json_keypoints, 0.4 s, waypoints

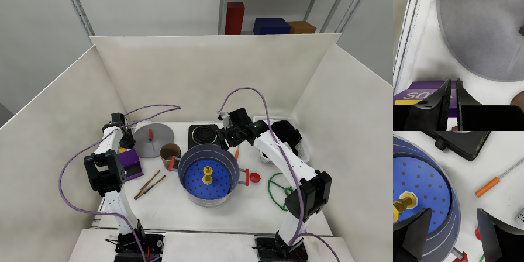R 401 -91 230, 51 32 -80, 55 -84 2, 64. L 460 457 112, 40 17 -90, 41 -91 1, 6. Camera -75 35 873, 65 4 -76, 3 -100 -2
{"right": {"points": [339.5, -129.2, 325.4, 377.8, -55.8, 228.9, 424.0, -126.3, 230.4]}, "left": {"points": [411.5, 436.2, 219.6, 465.4, 445.2, 112.0, 454.9, 468.5, 111.7]}}

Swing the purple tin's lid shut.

{"right": {"points": [378.9, -169.2, 322.7, 420.8, -101.8, 223.3, 458.9, -177.3, 224.1]}, "left": {"points": [403.3, 433.3, 211.3, 458.1, 444.4, 104.3, 447.5, 467.4, 104.3]}}
